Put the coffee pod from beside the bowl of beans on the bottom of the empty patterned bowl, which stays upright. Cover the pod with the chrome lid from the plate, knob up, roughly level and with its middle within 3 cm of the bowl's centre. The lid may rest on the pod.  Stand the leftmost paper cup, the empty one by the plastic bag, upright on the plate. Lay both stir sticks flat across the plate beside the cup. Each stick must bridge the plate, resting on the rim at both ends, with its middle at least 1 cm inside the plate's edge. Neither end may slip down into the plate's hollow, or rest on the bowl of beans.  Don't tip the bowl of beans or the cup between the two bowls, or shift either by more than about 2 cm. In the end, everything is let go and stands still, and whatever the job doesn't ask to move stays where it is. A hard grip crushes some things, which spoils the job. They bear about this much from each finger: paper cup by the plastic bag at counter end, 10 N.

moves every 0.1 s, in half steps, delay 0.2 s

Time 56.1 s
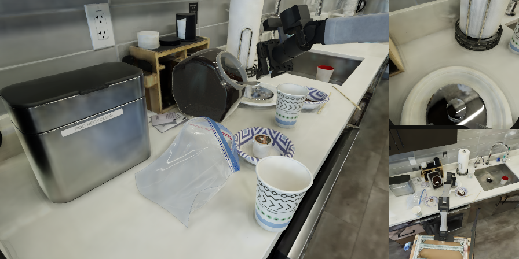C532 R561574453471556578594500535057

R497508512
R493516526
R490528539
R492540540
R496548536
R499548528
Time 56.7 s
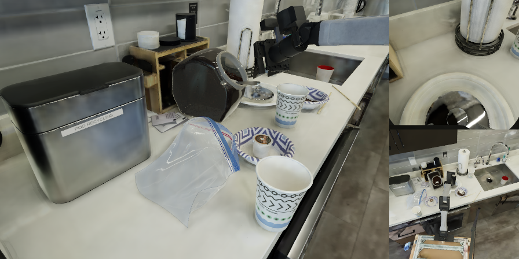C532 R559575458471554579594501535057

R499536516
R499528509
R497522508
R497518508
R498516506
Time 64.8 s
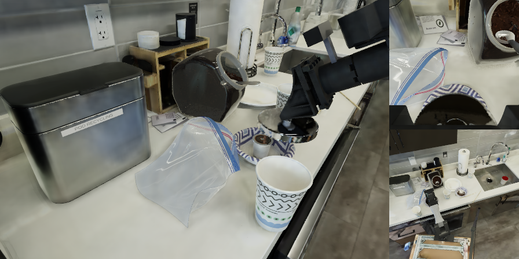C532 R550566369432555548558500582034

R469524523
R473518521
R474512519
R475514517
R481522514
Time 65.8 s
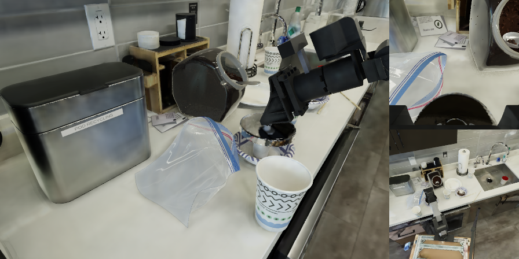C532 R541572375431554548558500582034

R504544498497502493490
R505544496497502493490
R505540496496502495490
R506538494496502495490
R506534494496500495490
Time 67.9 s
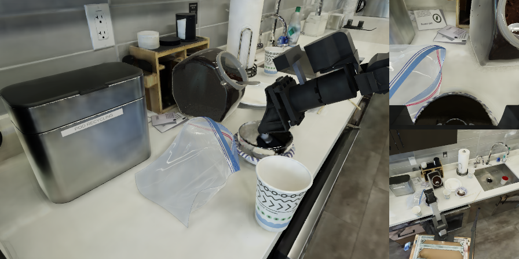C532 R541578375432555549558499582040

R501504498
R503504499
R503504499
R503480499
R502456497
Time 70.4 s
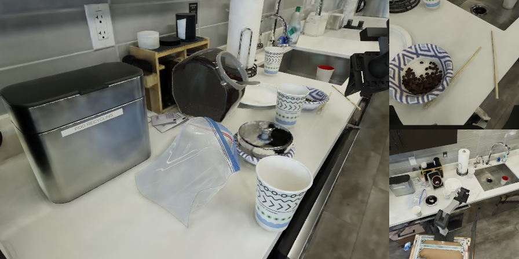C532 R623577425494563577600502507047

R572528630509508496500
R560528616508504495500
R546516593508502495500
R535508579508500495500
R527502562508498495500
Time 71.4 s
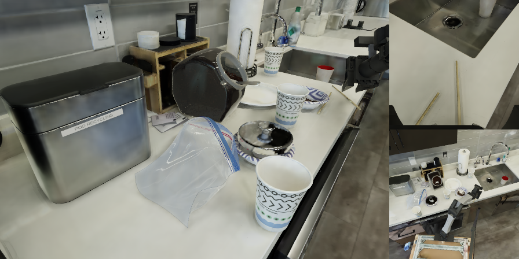C532 R643589460503561579600502495047

R508494510
R508494510
R507496507
R505500503
hold
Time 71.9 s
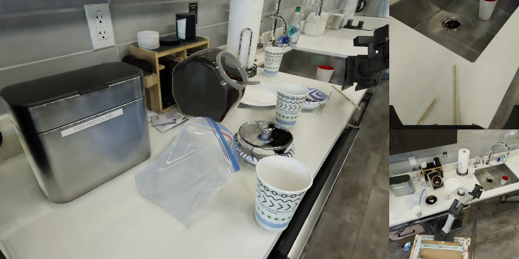C532 R644589462503560580600500496047

hold
hold
hold
hold
hold
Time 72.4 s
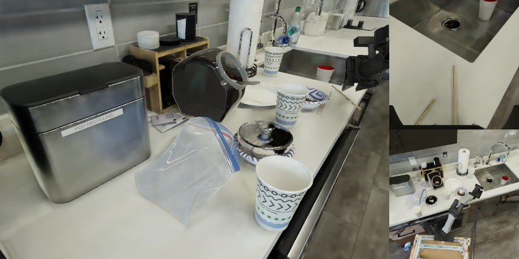C532 R644589463503560580600500496047

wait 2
R500506507497500501483
R501512513494498501483
R500522514490498501493
R500534507487498501507
R499536494486498500500
R498536489487498501500
R498532489489498502500
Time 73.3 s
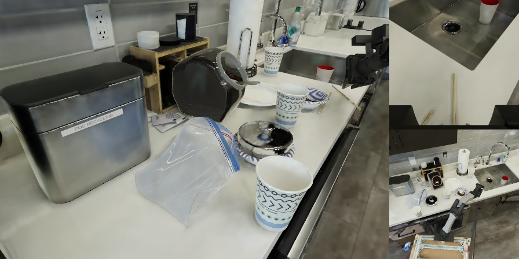C532 R645589467503560580600500497029

R498524492492500502500
R500522493493500500500
R500520493494500501500
R500520493
R500520493
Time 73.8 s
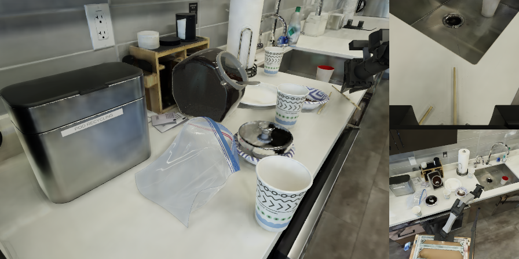C532 R645593467502562578600500498029

R502520494
R502524494
R502524494
R502524494
R502522494
R502520494
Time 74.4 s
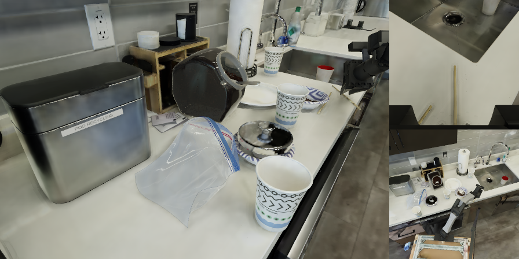C532 R645595467501563578600500498029

R502520494
R501522491
R501520491
R501518491
R502514494
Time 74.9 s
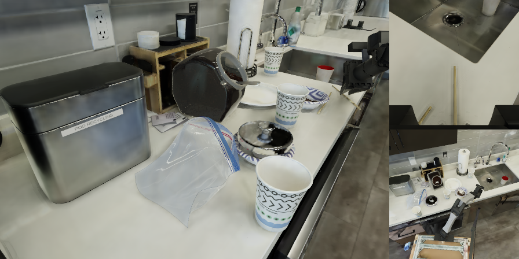C532 R645595467501563578600500498029

R500510496
R500510496
R500510496
R500510496
R500510496
R500510496
R500510496
R500508496
R500508496
R500508496
R500508496496500500476
R500510496496500500476
R496508495497500501488
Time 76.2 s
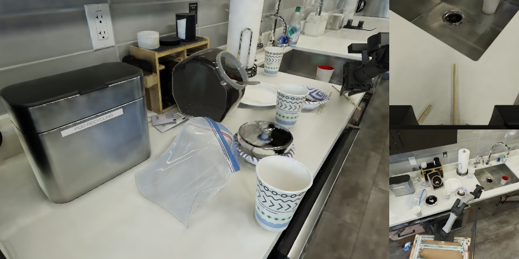C532 R645596467502563578600500498023

R492510495
R493510496
R494510494
R495498492
R495488492
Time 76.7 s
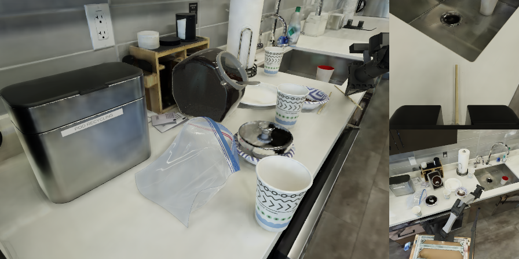C532 R646596467502562578600500497002

R495464492
R495442492
R496412495
R496386502
R499380509508500498500
R497390508508500498500
R496422502506500499500
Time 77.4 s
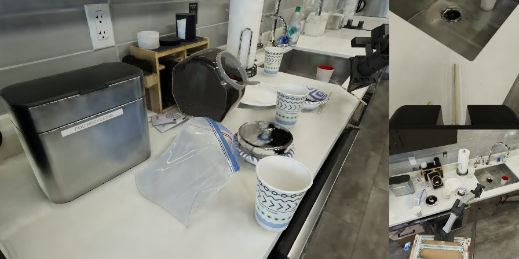C532 R646589465502566575600501497002

R497444501
R496462502
R497464505506500499500
R498458511511500498500
R499456513513500499500
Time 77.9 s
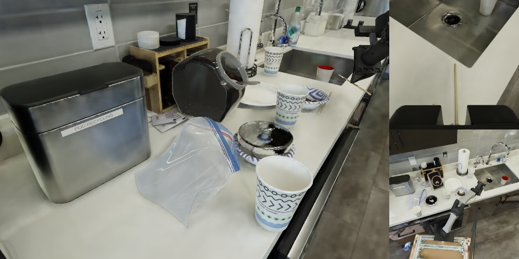C532 R646583465502568574600501497002

R499456516513500499500
R500456514513500499500
R500464512511500498500
R500480504506500499500
R500488500
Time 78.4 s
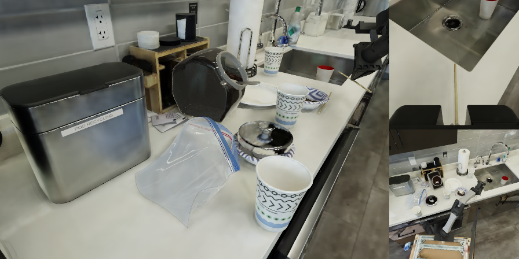C532 R646579466502566575600501497002

R500488500
R503488499
R503488499
R503488499
R503490499
R503490499
R503492499
R501494498
hold
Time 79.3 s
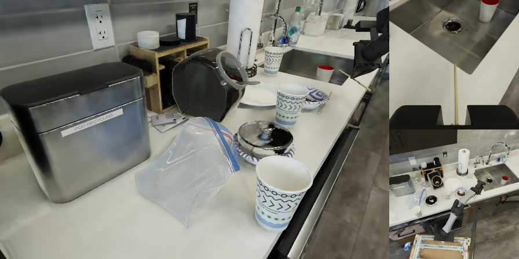C532 R645578466502565576600500498002

R501504498
R501508498
R501508498
R501508498
R501508498
R500508500
R498508499
R478498498500502500500
R458488495499504502500
R413476492501508506500
R376462490505512508500
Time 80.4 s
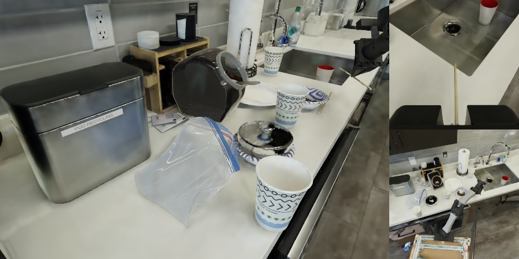C532 R645577466502564577600500497002

R343464486504516512500
R333472484503522514500
R335488484502526515500
R345502483498530515500
R354510484498534515500
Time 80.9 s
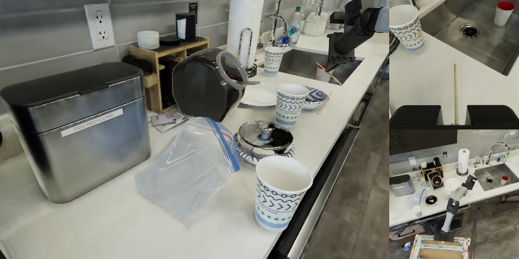C532 R616572465501562578600505494002

R355518489499534513500
R371548492495534511500
R386576490489532510500
R420598488483528504500
R445600489486524500500
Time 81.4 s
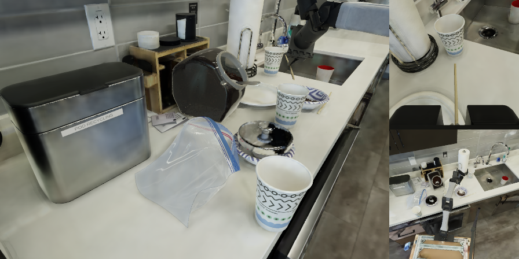C532 R581567463504557582597516484002

R475592491487520494500
R495586497488516493500
R503578502491512492500
R503574502491508492500
R506572502491506492500
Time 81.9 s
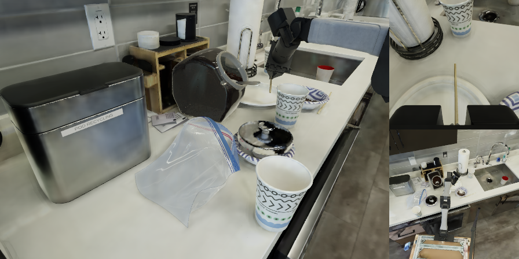C532 R570578461511561578595516474002

R503574502491506492500
R501574503491504492500
R499570502493504493500
R497562501493502493500
R497554501494502494500
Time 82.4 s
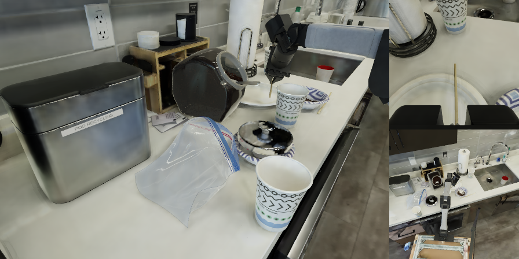C532 R571583461514562577595513472002

R496546502495502497500
R494546501495502497500
R496546500493502496500
R497544498493500496500
R497532498495500497500
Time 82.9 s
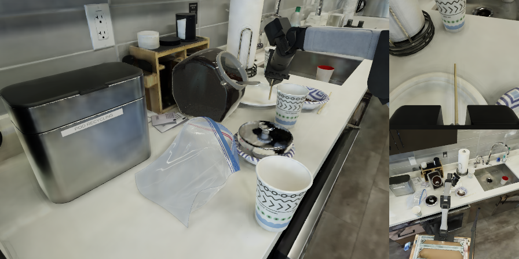C532 R571585462516562577595512471002

R499512497
hold
hold
hold
hold
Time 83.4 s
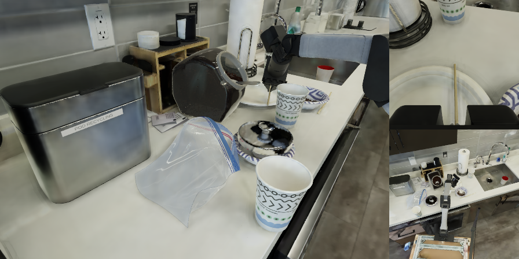C532 R570590461517563575595510471002

hold
hold
R502498497
R502500497497500501519
R502500497497500501519
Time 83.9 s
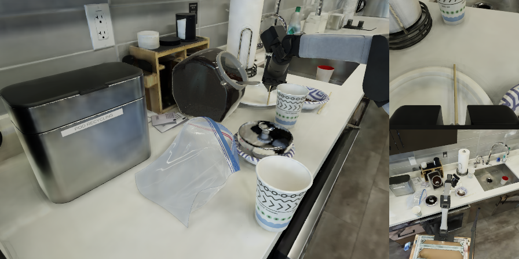C532 R570590462517563576595510470002

R502498497497500501511
R500496500
R499494502
R498492503
R497490505
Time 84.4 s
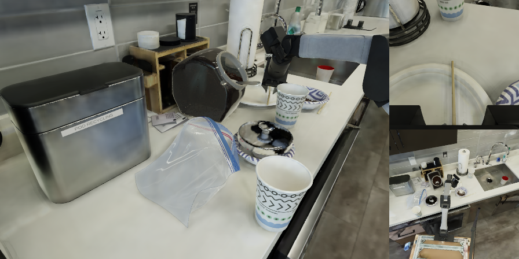C532 R571591461518565574595509470022

R496468507507500504500
R497446505511500505500
R501406506516500508500
R505368503520500510500
R533348500521504508500
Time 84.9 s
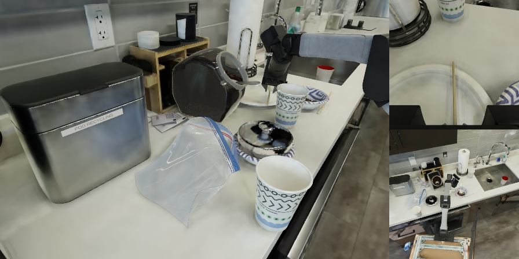C532 R571590461517564575595509470022

R557342496522508507500
R610378491514516500500
R655424491507522493500
R680482495498528485500
R682516504495528482500
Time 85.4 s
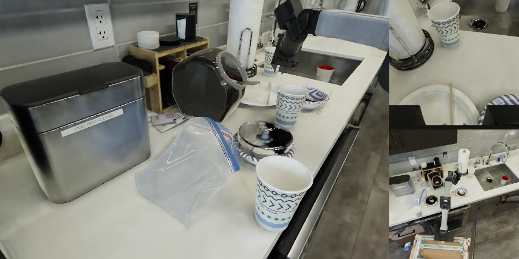C532 R578570460517559579593516468022

R666534515496526481500
R649538518497524482500
R621528522502518485500
R601530528506516487500
R576540526503510488500
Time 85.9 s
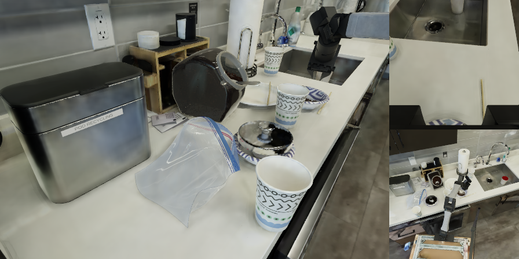C532 R613578460537563569586505449022

R559548523500508488500
R542554519498506489500
R536554514496504491500
R531546510496504491500
R531536508498504492500
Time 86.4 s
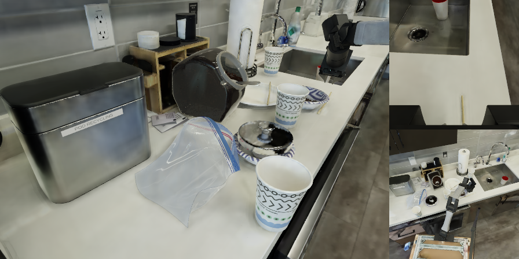C532 R625583464543561567582503444022

R525526509500504493500
R520520506500502493500
R517518503500502493500
R515518502498502492500
R513518501497502493500
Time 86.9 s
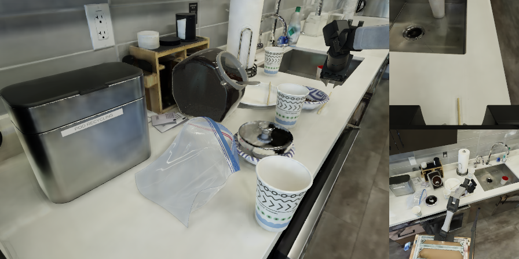C532 R628586465544561566582503443022

R513516501498502492500
R512516500497502493500
R509512501
R507506500
hold
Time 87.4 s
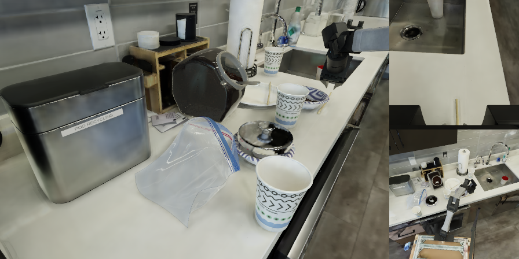C532 R629588465546560565582500442022

R502494501
R499496502
R497496501
R497496501
R497496501
R497496501
R497496501
R497496501
R497496501
R507502511502500501508
R514508523502500501508
R519514531
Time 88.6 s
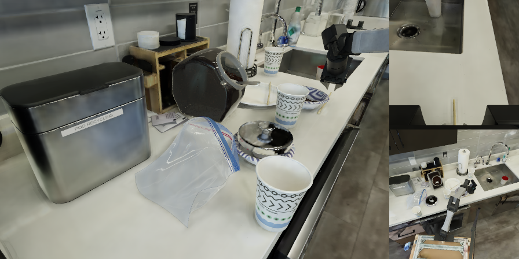C532 R630589465547560564581499442023

R521522530
R514520519
R506520513
R500516512
R497510512501494503500
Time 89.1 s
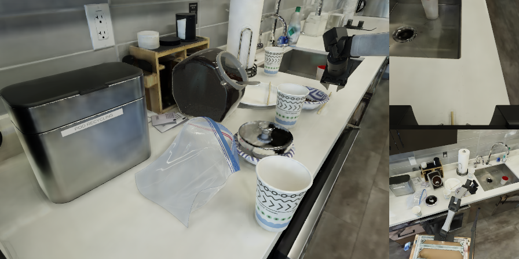C532 R633592469549559564580499440030

R499512513
R499512513
R500514512
R500516512
R499518509
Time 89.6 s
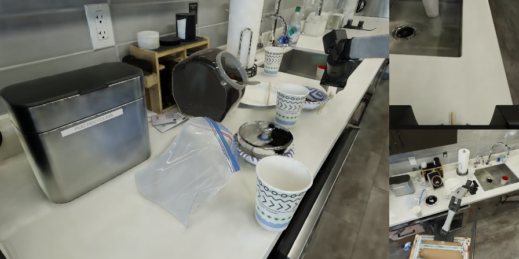C532 R634594470548560564581499441030

R497520508
R498520506
R500520504
R498520503
R499520502
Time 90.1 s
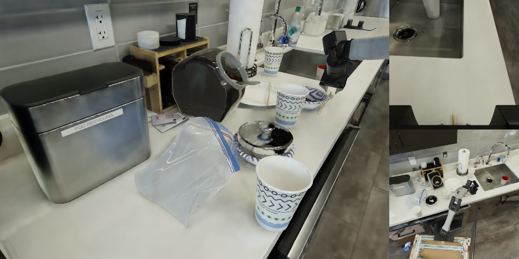C532 R634595471548559565581499441030

R499520502
R497520501
R498520499
R498518499
R499514497
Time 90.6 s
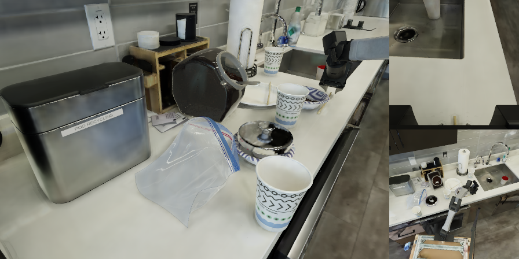C532 R634595472547559565581500441030

R501508498
R501508498
R499510497
R501508498
R499508497
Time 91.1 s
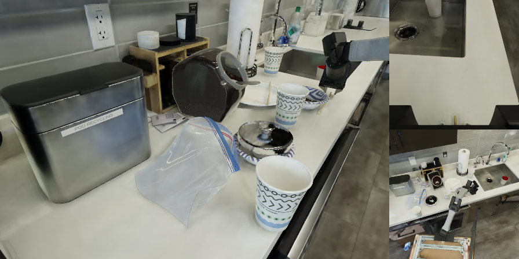C532 R634596472547559566582500442030

R499508497
R501508498
R501508498
R501508498
R501508498
R501508498498502499475
R501508498498500499475
R502510494497502501488
R502508494
R500508493
R501508491
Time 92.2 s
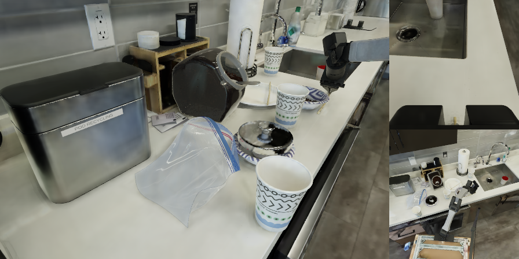C532 R634596472546559567582501443001

R509506486
R516502482
R530494472
R544486459
R552458455492502497500
R557434451489502495500
R549408460490502494500
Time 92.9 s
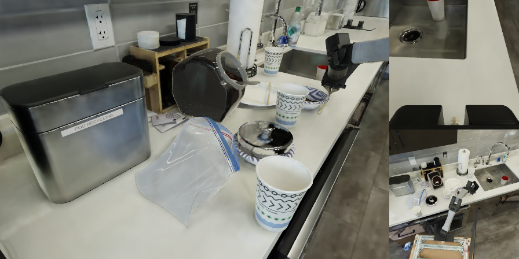C532 R635596472544558569582505443001

R531382473495502492500
R513368487503500495500
R499358502512498496500
R495384504513498494500
R494410501512496496500
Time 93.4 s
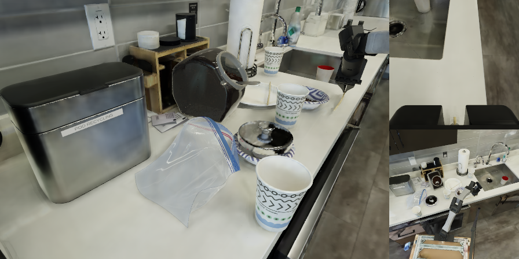C532 R643590465547564561580498441001

R496426500510496495500
R496428502512498496500
R494426506515498495500
R495424508517498496500
R496424510517498496500
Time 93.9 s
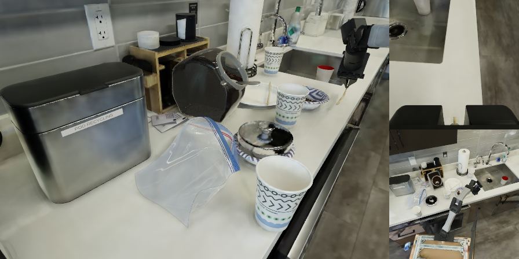C532 R643587465547565560581497441001

R496428510517498496500
R496442510514498497500
R496468507508500498500
R498496506
R500516504
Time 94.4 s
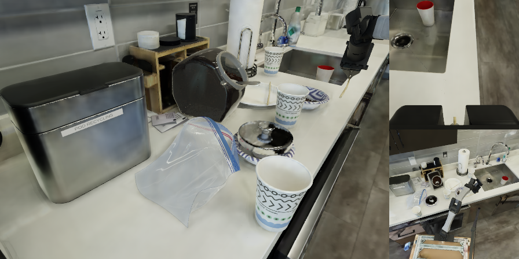C532 R643577465547560565581500442001

R502522501
R502522501
R502520501
R502520501
R502520501
R502520501
R502520501
R500518500
R501514498
R501506498
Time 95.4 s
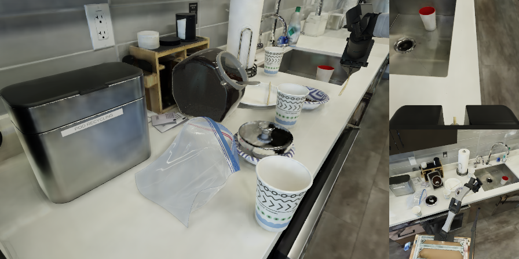C532 R642576466547559566581500442001

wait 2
R490486505504498505500
R479472515507496507500
R448462533515492517500
R421456550523486524500
R384468557526480533500
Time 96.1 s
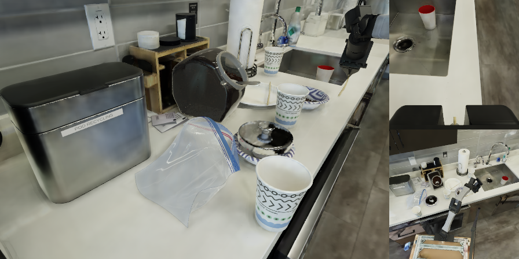C532 R642576467547559566581501442001

R360482561528476539500
R341494561527472543500
R331496559528470546500
R332500545523472543500
R334500535520472539500
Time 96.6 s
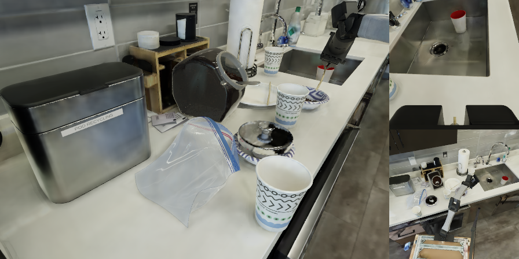C532 R621574477528555578585523453001

R353500523517476530500
R374502515511480524500
R403506507508484517500
R427514504503488514500
R447510502502490511500
